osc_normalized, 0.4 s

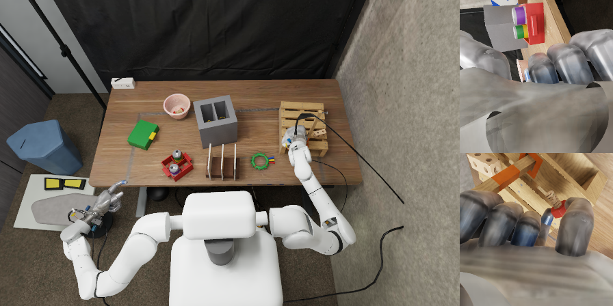R 504 -361 130, 8 -16 -98, -91 39 -14, 22, tips -46 -154 217, -49 -198 220, -19 -163 137, 2 -167 131, 22 -172 125. L 272 461 130, 23 -97 7, 75 13 -65, 91, tips -54 115 214, -58 225 215, -11 152 136, 10 155 132, 31 158 127. Camera -188 -30 1350, 46 -1 -89, -4 -100 -1

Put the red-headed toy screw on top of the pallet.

[0.328, -0.049, -0.002, 0.081, 0.104, -0.093, 1.00, 0.000, 0.000, 0.000, 0.000, 0.000, 0.000, 0.000, 0.000, 0.000, 0.000, 0.000, 0.000, 0.000, 0.000, 0.000, 0.000, 0.000, 0.000, 0.000, 0.000, 0.000, -0.89, 0.000, 0.000, 0.000, 0.000, 0.000, 0.000, 0.000, 0.000, 0.000, 0.000, 0.000, 0.000, 0.000, 0.000, 0.000]
